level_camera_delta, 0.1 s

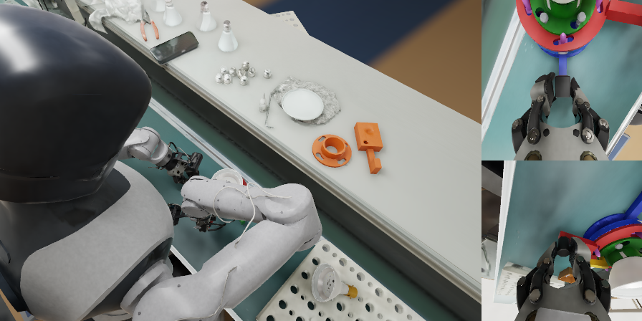R -121 975 328, -1 100 1, 12 0 99, 23. L -189 993 509, 59 79 -18, -29 0 -96, 26. Camera 1065, 0 85 52, 100 0 0

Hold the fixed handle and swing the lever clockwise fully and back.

R527500489500500500477 L500500500500500500474
